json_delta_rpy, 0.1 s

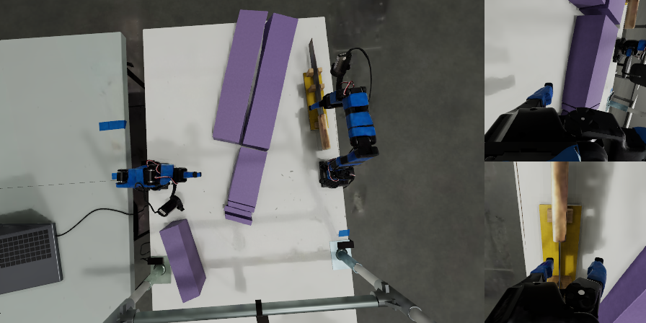R 244 -287 81, 13 1 -99, -12 99 0, 48. L 3 152 81, 1 -78 -63, 1 -63 78, 111. Camera 5 4 717, 7 0 -100, -1 -100 0

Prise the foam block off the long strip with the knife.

{"right": {"position": {"x": -0.4, "y": 0.0, "z": -7.8}, "rotation": {"roll": 0.0, "pitch": 0.2, "yaw": 0.0}, "grip": 0.43}}
